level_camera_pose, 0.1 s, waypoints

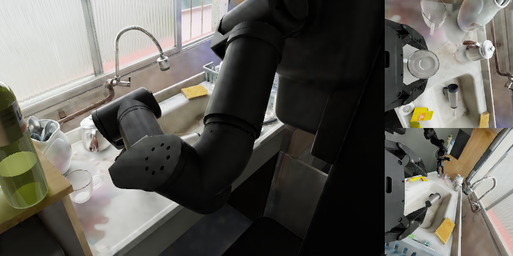R 138 510 1159, -72 44 -54, -6 73 68, 95. L -163 628 676, -18 89 43, 86 -7 51, 82. Camera 817, 0 58 81, 100 0 0
R534628540428544446494573568095 L459657419482589543586493551082

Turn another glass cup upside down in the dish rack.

R510625512415505448488595528095 L470642441511577563564446555041
